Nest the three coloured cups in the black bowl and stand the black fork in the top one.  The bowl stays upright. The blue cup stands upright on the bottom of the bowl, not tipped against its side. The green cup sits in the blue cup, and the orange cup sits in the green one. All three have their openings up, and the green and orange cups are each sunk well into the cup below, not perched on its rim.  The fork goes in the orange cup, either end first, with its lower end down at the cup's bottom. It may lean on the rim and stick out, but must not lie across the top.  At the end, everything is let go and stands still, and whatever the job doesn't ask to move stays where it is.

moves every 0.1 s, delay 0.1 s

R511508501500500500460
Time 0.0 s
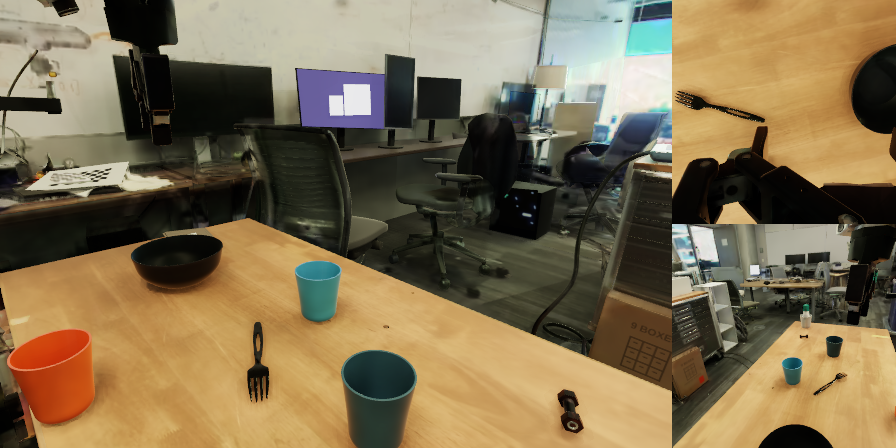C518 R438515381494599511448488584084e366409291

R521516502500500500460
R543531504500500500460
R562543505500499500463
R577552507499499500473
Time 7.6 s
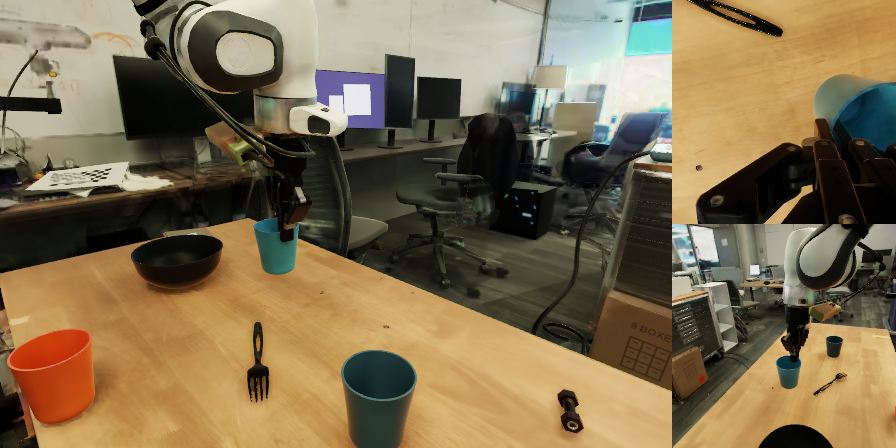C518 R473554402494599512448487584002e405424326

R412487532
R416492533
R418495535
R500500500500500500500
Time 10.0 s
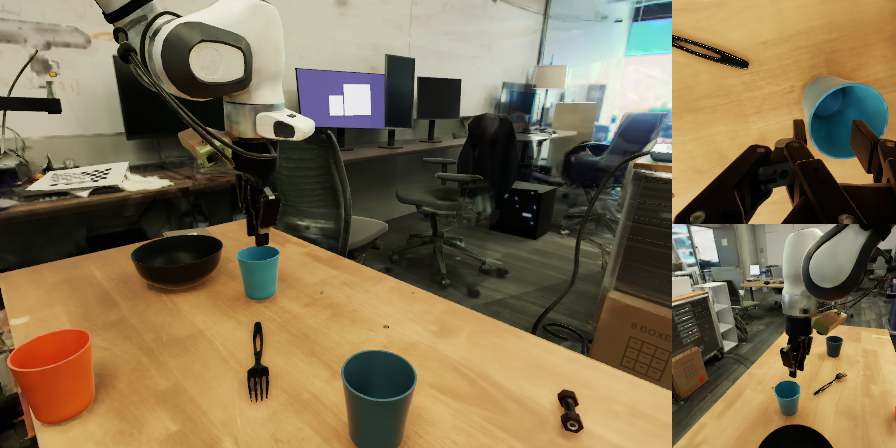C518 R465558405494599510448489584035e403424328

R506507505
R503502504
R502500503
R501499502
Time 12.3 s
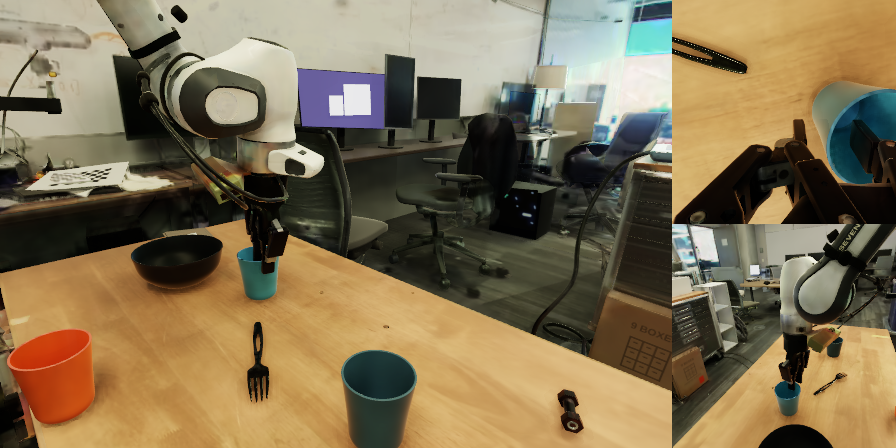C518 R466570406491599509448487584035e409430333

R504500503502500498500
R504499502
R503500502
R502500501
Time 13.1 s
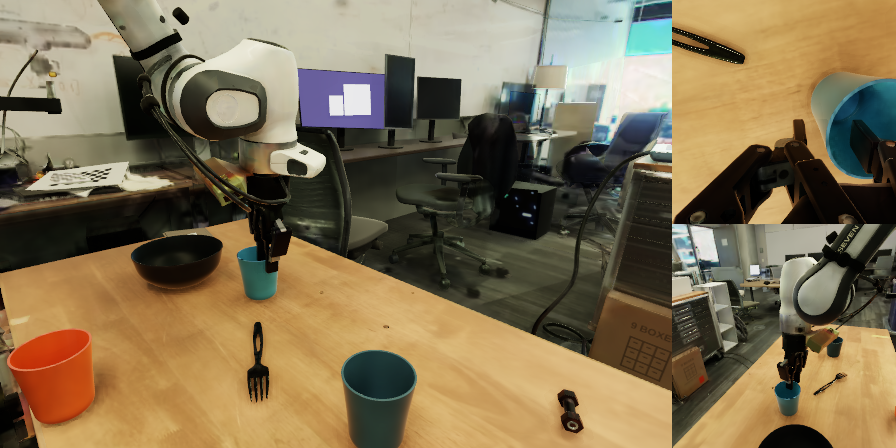C518 R467570407492599511448486584035e410431333

R498500498
R498500498
hold
hold
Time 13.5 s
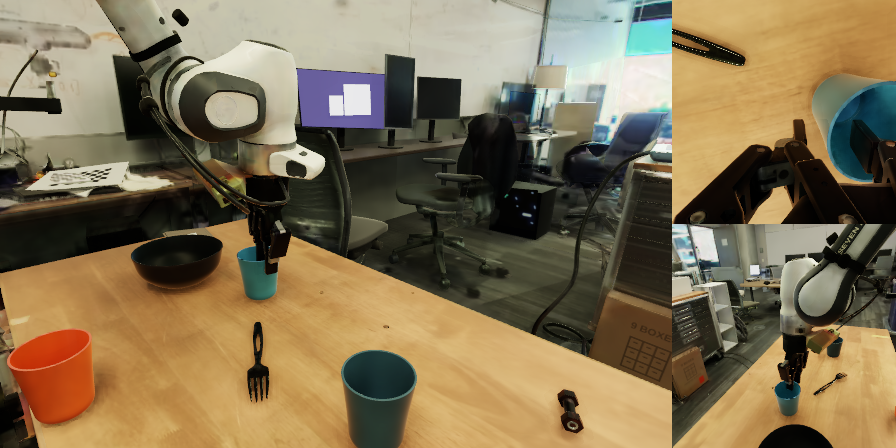C518 R467571406492599511448486584035e410431333

hold
hold
R500498500500500500466
R500498500500500500466
R500498500500500500469
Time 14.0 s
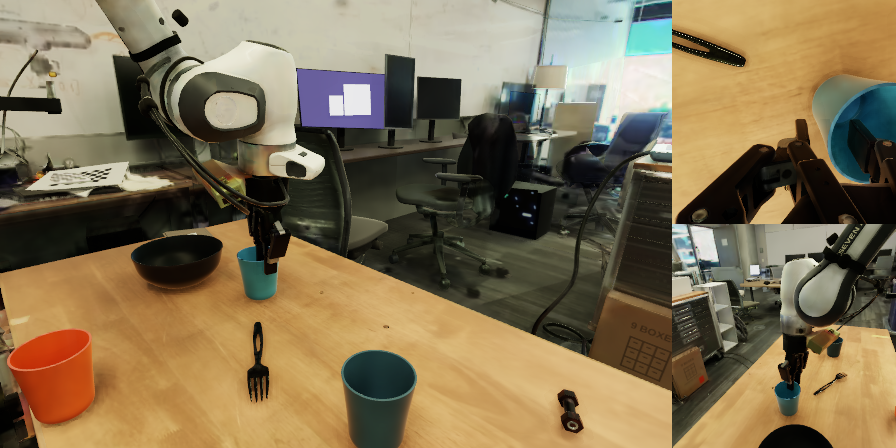C518 R467571406492599511448486584027e410431333

R500498500500500500479
R500498500500500500488
hold
hold
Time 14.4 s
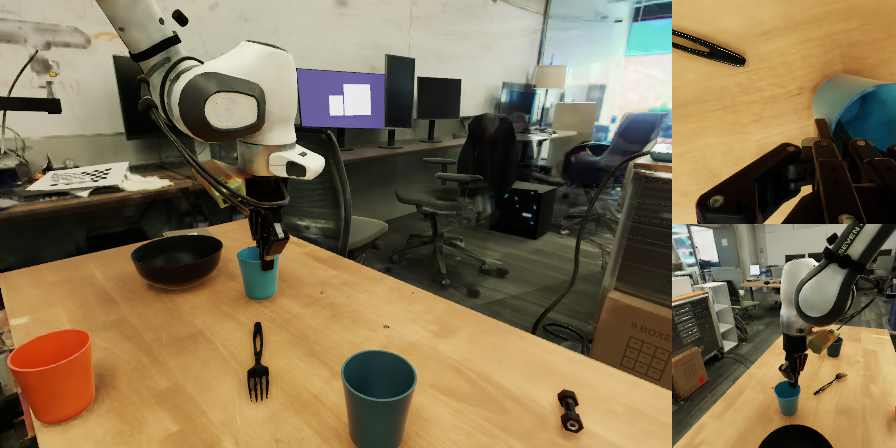C518 R467571406492599511448486584003e410431333

hold
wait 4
R499492499
R499485499
R493465501
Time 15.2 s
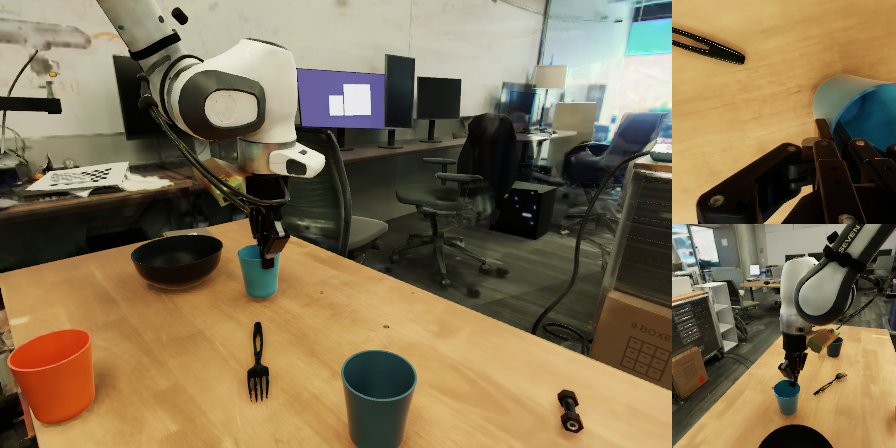C518 R467570407493599512448486584003e409430333

R487448502
R465441509
R447441514
R426455520497502500498
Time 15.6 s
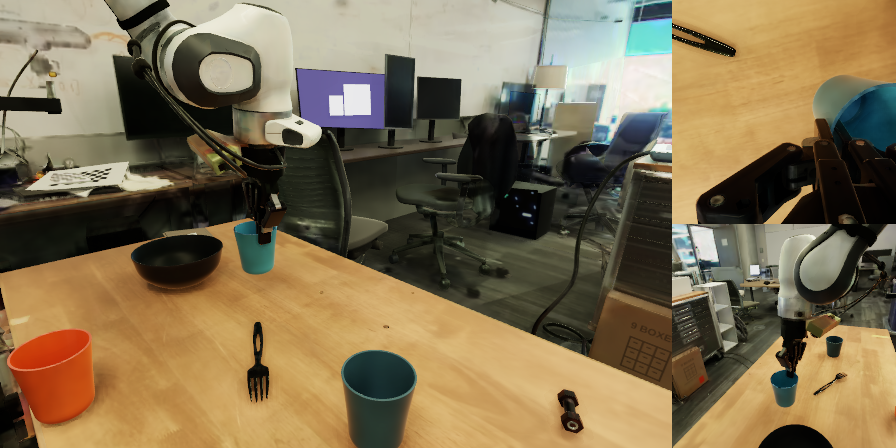C518 R464557410493599513446485583003e404425329

R416468523497502499498
R415484522496502499498
R421494519496502499498
R438504515497502498498
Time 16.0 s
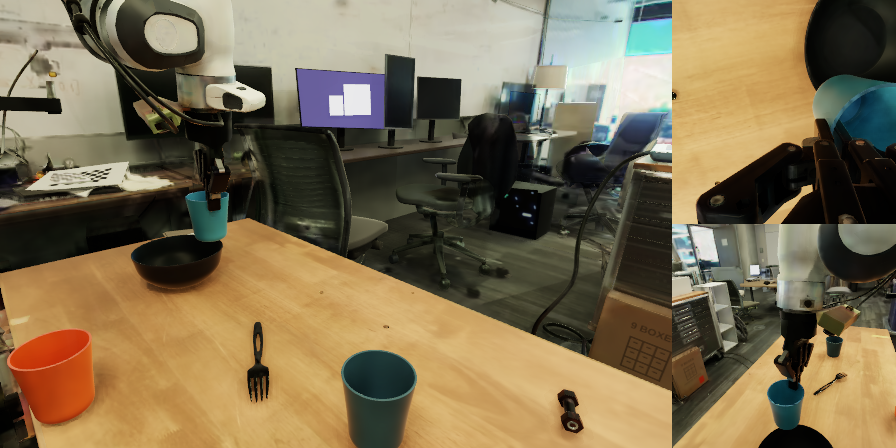C518 R439546418491599513446484583003e392418325

R454511512498503498498
R475515507498503497498
R490515504499503497498
R500512503499503497498
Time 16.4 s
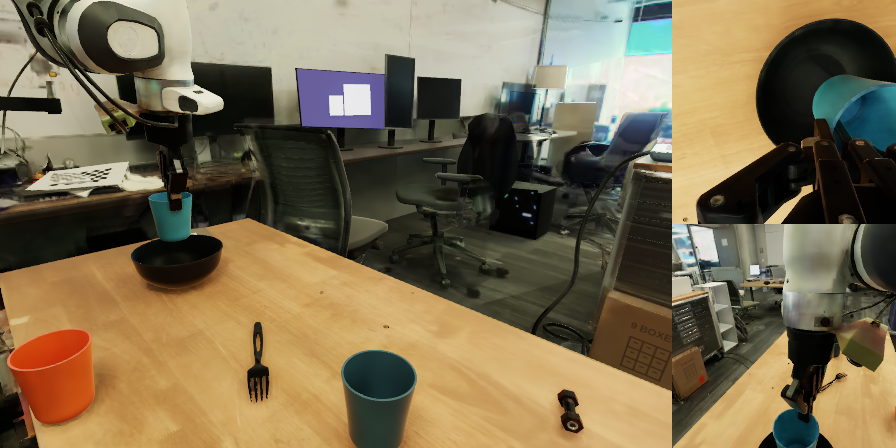C518 R423548421491599511446485583003e388417325

R504509504499503497498
R505507505499502497498
R505506505499502498498
R504506505499502498498
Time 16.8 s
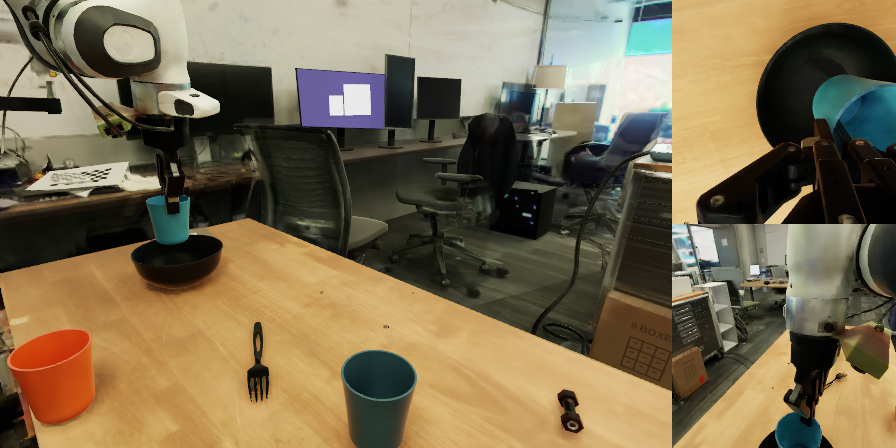C518 R422549421491599511446486583003e388417326

R504506505499502498498
R504505505
R503504505
R502502505
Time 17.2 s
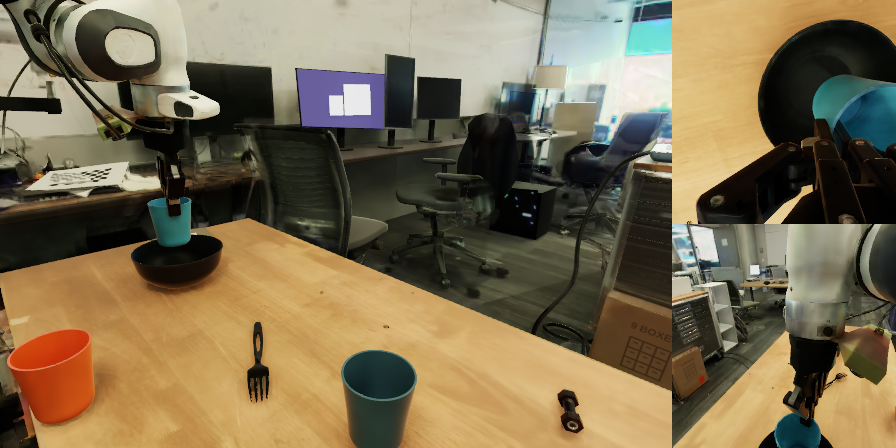C518 R423551421493599511447487584003e388418326

R503500504
R502499502
R502499501
hold
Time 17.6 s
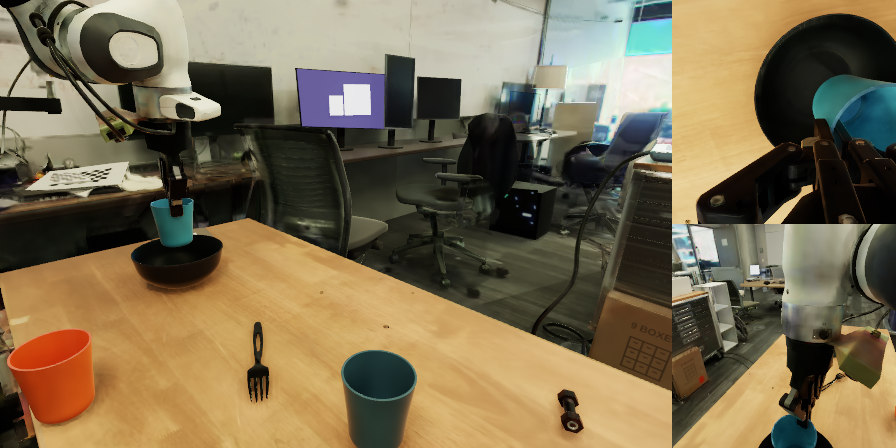C518 R423551423493599511448487584003e389418327

hold
R499499498
R499499498
R499499498
R499500498
R499500498
R499500498
R499499498
R499512497
R499524495
R499535495
R500543497
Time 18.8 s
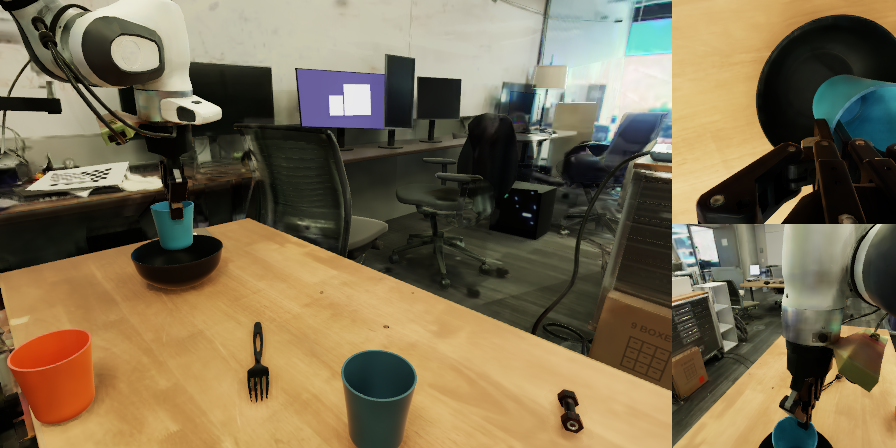C518 R423554422493599510448488584003e389419329

R501541500
R502537501
R502528502
R503520503
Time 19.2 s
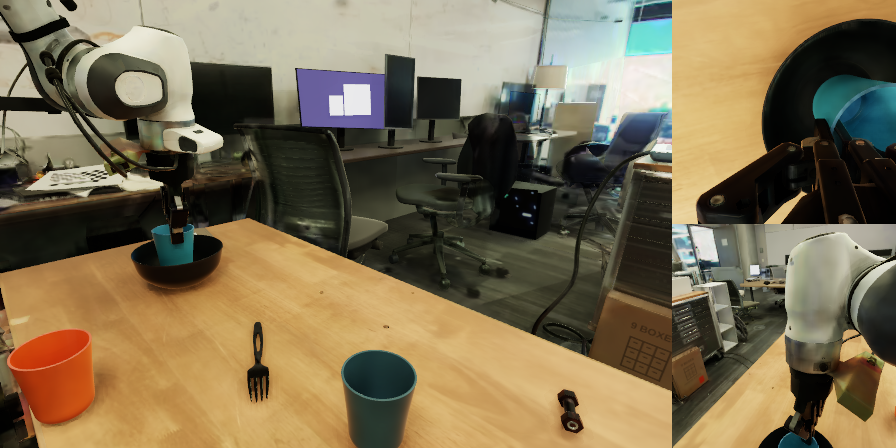C518 R422565421492599509448489585003e393423334

R503511503502499498498
R503505504502499498498
R503502504503499498498
R503501505503499499498
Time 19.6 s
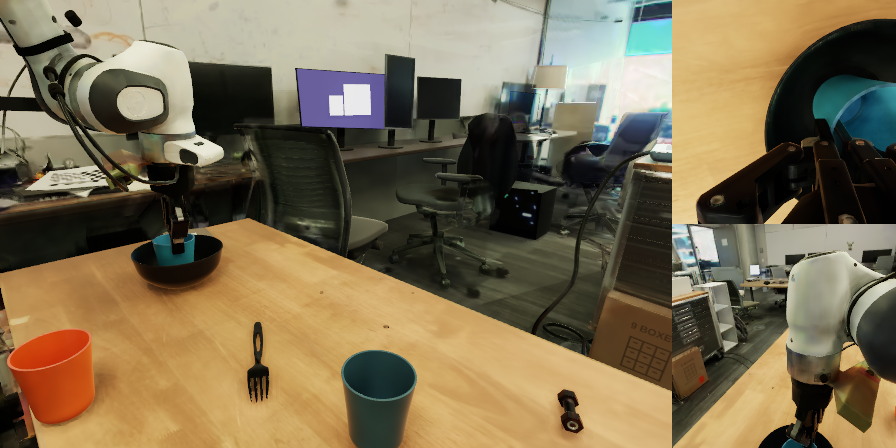C518 R422569420492599508448489585003e394425336

R503501504
R503501503
R502501502
R501501501
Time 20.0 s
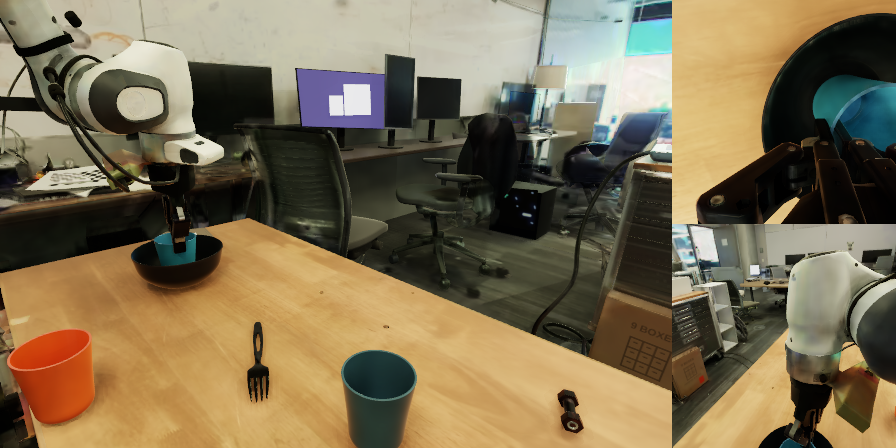C518 R423569421493599510448488585003e394425336

hold
hold
hold
hold
